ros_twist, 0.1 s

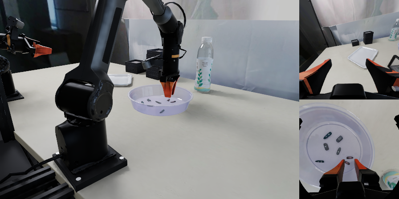R 400 -196 36, 1 0 -100, 94 35 1, 32. L 170 294 177, 98 3 -21, -1 -98 -17, 100. Camera -194 -637 289, 69 63 -36, 67 -74 0

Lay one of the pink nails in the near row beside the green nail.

right_twist: {linear: {x: 0.000, y: 0.000, z: -0.011}, angular: {x: 0.00, y: 0.00, z: 0.00}}
right_gripper: {position: 0.033}
left_twist: {linear: {x: 0.000, y: 0.000, z: 0.000}, angular: {x: 0.00, y: 0.00, z: 0.00}}
left_gripper: {position: 0.100}
